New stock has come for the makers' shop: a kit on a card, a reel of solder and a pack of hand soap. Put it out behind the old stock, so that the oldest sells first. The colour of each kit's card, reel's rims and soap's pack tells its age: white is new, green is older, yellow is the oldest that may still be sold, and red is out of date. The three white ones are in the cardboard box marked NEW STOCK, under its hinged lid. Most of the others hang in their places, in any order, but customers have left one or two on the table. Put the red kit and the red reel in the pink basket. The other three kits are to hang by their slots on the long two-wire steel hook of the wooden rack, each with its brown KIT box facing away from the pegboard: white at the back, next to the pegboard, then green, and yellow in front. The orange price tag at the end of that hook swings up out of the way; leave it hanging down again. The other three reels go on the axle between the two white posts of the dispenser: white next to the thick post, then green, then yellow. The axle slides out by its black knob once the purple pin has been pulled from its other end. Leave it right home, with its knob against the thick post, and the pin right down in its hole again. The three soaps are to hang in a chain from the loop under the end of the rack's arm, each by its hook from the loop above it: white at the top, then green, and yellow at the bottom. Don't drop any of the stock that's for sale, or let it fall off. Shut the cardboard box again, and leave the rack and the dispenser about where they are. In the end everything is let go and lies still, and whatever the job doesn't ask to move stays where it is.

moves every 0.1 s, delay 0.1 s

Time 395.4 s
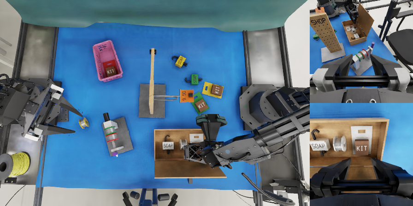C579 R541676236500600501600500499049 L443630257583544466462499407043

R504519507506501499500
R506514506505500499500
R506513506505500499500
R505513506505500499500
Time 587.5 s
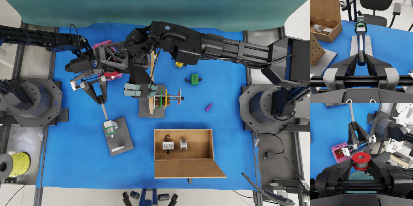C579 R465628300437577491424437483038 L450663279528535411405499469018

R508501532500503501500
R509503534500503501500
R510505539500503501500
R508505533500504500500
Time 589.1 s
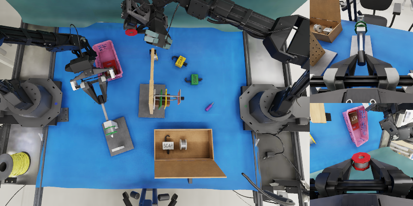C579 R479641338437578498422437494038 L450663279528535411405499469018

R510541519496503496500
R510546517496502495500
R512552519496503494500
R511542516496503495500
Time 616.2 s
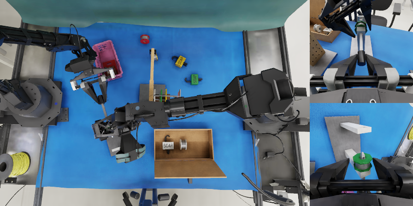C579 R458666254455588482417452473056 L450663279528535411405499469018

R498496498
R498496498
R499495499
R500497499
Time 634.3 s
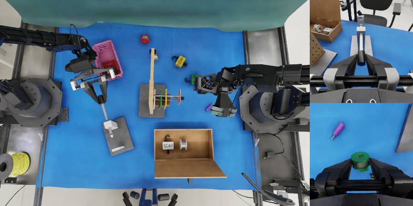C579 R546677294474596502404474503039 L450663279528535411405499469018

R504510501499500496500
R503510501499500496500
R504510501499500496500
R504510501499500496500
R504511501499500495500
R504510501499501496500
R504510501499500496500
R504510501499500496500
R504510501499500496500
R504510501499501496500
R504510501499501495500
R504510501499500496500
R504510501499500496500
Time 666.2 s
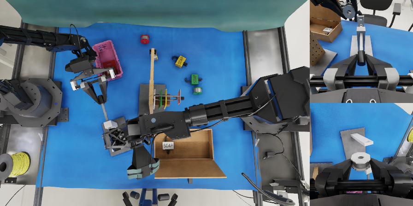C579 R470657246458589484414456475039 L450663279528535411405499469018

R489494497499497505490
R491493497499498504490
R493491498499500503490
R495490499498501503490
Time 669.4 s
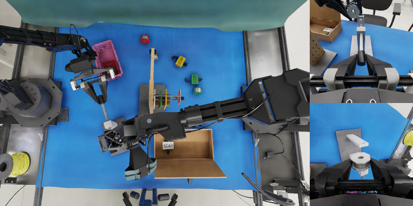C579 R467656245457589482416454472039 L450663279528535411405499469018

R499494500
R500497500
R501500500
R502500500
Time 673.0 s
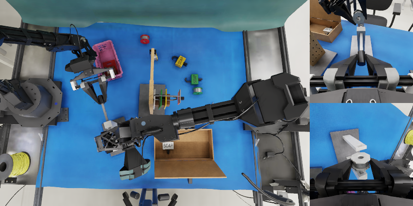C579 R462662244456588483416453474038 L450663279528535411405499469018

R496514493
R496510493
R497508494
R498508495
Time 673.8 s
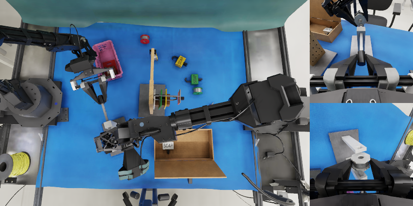C579 R461663244455588483416452474038 L450663279528535411405499469018

R499508496
R500509497
R499509496
R499509496
R500510496
R500509497
R499508496
R499509496
R499508496
R499508496
R499509496
R499506496
R500502497
hold
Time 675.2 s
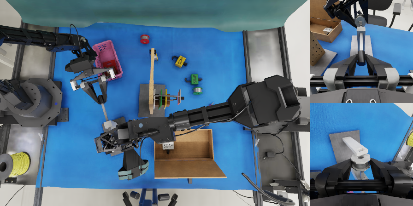C579 R461665243457589483415454474038 L450663279528535411405499469018

hold
hold
R498500502
R496499505
R495499506
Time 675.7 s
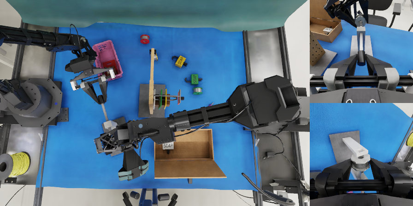C579 R461665243457589483416454473038 L450663279528535411405499469018

R495500508
R495500511
R496501511
R496500512
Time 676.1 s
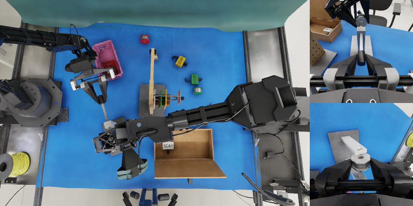C579 R460665245457589483416454472038 L450663279528535411405499469018

R496500512
R496499511
R496501512
R496501512
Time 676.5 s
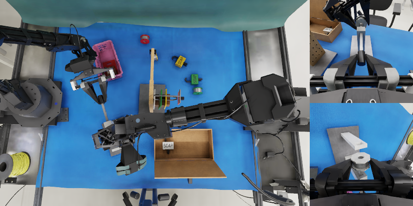C579 R459665247457589483416454472038 L450663279528535411405499469018

R495499512
R495500514
R495499513
R496499512
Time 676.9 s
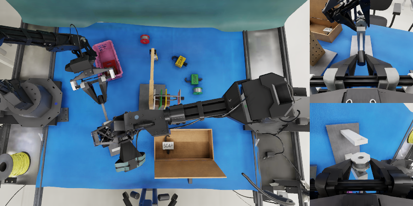C579 R459666250457589483416454472038 L450663279528535411405499469018

R497500511
R496500512
R496501511
R497500509
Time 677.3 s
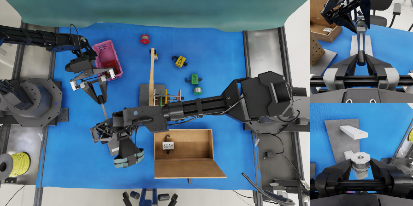C579 R458666252457589483416454472038 L450663279528535411405499469018

R498500507
R499500505
R500501505
R500501505
R500501504
R500501504
R500501505
R500501505
R500501504
R500500504
R500501504
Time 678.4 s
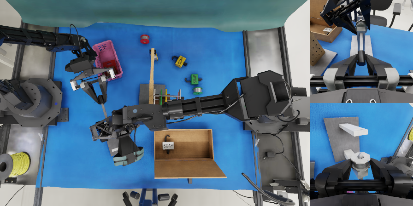C579 R457666253457588483416453473038 L450663279528535411405499469018

R500501504
R501501502
R501502500
R501502500
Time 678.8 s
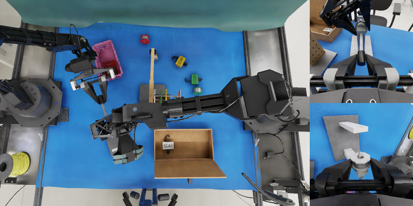C579 R457666254456588483416453473038 L450663279528535411405499469018

R501502499
R502502499
R502502500
R502502500
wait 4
R501500499500499499515
R501500500500499499515
R500499500500499500511
hold
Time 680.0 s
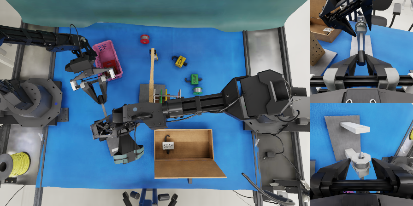C579 R458666254457589483416454472052 L450663279528535411405499469018

hold
hold
R499498500
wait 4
R504489502500501500509
R509478504500501500509
R513465504500501501505
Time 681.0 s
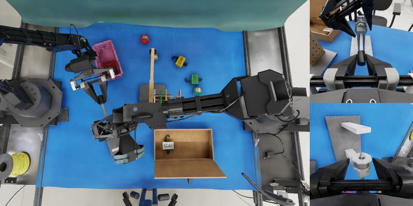C579 R459665254458589483415455472060 L450663279528535411405499469018

R514456504
R515446496498501504500
R515439489498500505500
R521435489498501505500
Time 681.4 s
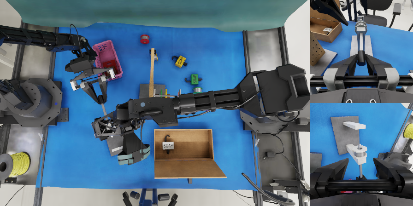C579 R464649255455588482416452474060 L450663279528535411405499469018

R527436492498501503500
R536443503498503501500
R543452514499504499500
R542467521500505498500
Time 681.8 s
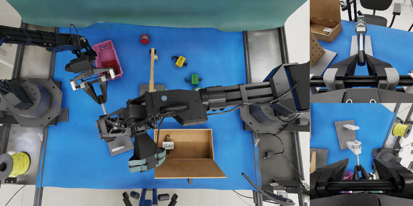C579 R475630254453586481417450476060 L450663279528535411405499469018

R538479526500505497500
R535488527500506496500
R524493518500504497500
R524497517500504496500
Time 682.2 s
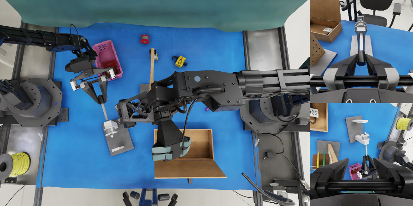C579 R487623263454588484414452481060 L450663279528535411405499469018

R528501519501504495500
R533502524501505494500
R523502518501504496500
R522506519502504496500
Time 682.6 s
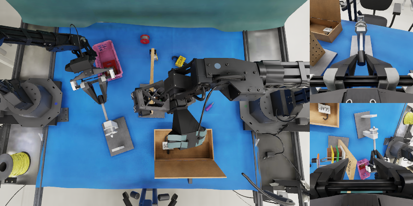C579 R496622269458590486412456485060 L450663279528535411405499469018

R526511521503504495500
R531513526503505493500
R521510519502504495500
R519515520502504494500
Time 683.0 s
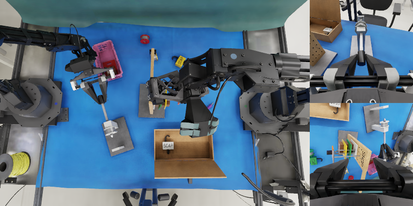C579 R505625276462592491409461488060 L450663279528535411405499469018

R522519522503503494500
R525524528503504492500
R517518521503504494500
R516521520503504494500
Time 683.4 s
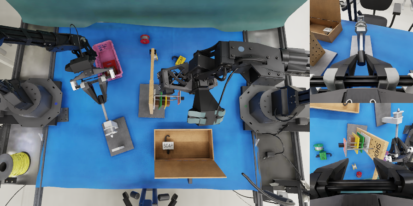C579 R513630284467594495406467491060 L450663279528535411405499469018

R518525521503504494500
R521529525503505493500
R514522519502503494500
R515525516502503494500
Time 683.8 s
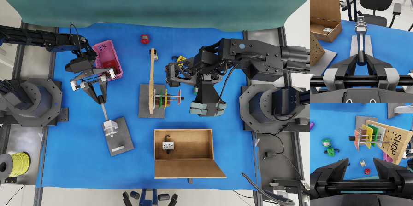C579 R519637290472596499404472495060 L450663279528535411405499469018

R517530516501503493500
R520536519502504492500
R514526515501503493500
R515528510501502493500
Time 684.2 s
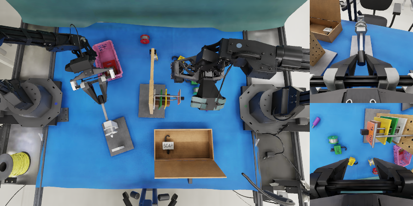C579 R525645296478598501402478499060 L450663279528535411405499469018

R518534508500502492500
R521541509500502491500
R515531507500502493500
R516532504500501492500
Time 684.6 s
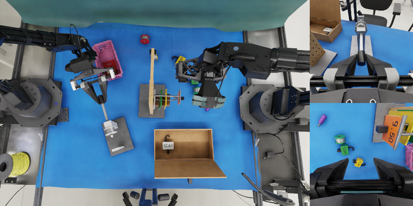C579 R530654298483599502401483502060 L450663279528535411405499469018

R519538500499501491500
R522542499499501490500
R517533500499500492500
R516529498499500492500
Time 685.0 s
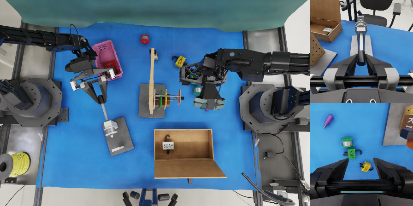C579 R536663298490599502401490503060 L450663279528535411405499469018

R515527497499500492500
R515526497499500492500
R513523497499500493500
R511520497499500494500
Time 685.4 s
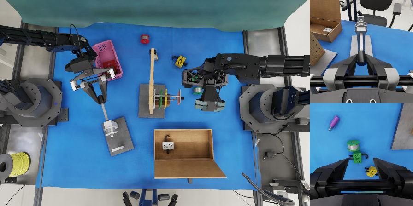C579 R540669297494600501400494503060 L450663279528535411405499469018

R510518497500499494500
R509517497500499495500
R508516497499499495500
R509516496499499494500
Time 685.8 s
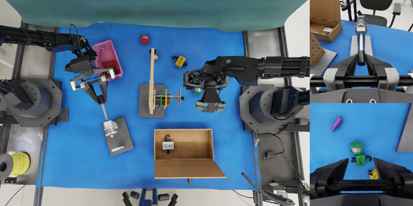C579 R542672297496600501400496503060 L450663279528535411405499469018

R509515496499499494500
R507513497499499495500
R506511497500499496500
R505509497500499496500
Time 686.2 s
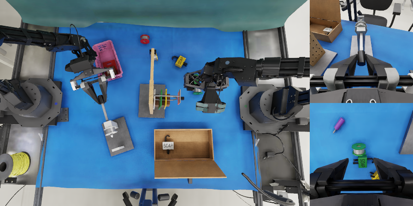C579 R543674296497600500400497503060 L450663279528535411405499469018

R504509498499499496500
R504508498499499496500
R504508498499500496500
R504508498500500496500
R504508498500499496500
R504508498500499496500
R504508498499499496500
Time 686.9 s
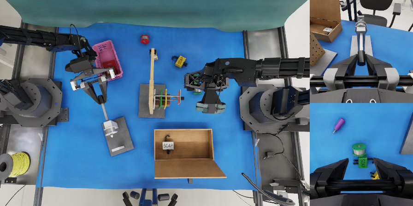C579 R543674296498600500400498503060 L450663279528535411405499469018

R504508498499499496500
R504508498499499496500
R504508499500499496500
R504508499500499496500
R504508499500499496500
R504508498499499496500
R504508498499499496500
R504508498499499496500
R504508498499499496500
R504508498499499496500
R504508499500499496500
R504508499500499496500
R504508499500499496500
R504508498499499496500
R504508498499499496500
R504508498499499496500
R505511497499499496500
R507514496500499496500
R508516496500499496500
R506514496500499496500
R505511497499499496500
R503504499499499496500
